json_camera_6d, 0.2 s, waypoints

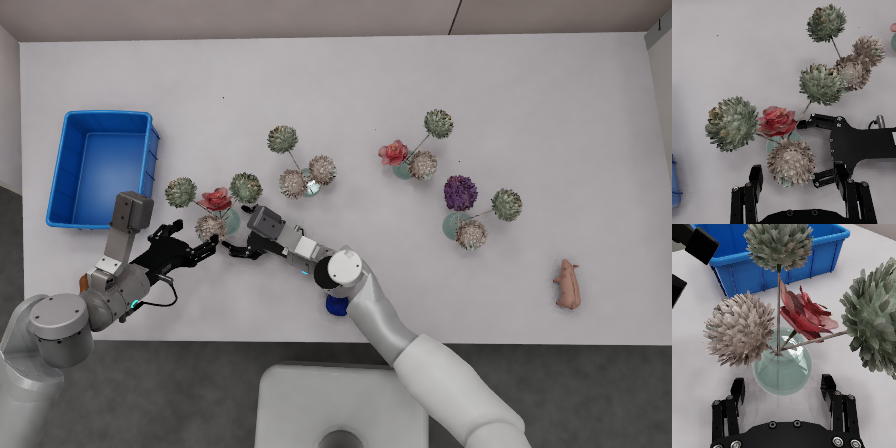R -193 7 898, -85 -30 44, 43 -87 23, 72. L -242 16 784, 38 -46 80, 91 32 -25, 68. Camera 895, 0 -25 -97
{"right": {"position": [-0.193, 0.007, 0.898], "rotation": [-0.313, -0.382, -0.869, 0.432, -0.873, 0.228], "gripper": 0.072}, "left": {"position": [-0.242, 0.016, 0.784], "rotation": [0.144, -0.828, -0.542, 0.912, 0.324, -0.252], "gripper": 0.068}}

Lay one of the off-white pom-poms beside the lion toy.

{"right": {"position": [-0.199, 0.004, 0.900], "rotation": [-0.315, -0.383, -0.868, 0.432, -0.873, 0.228], "gripper": 0.072}, "left": {"position": [-0.242, 0.018, 0.803], "rotation": [0.126, -0.840, -0.528, 0.917, 0.302, -0.261], "gripper": 0.066}}
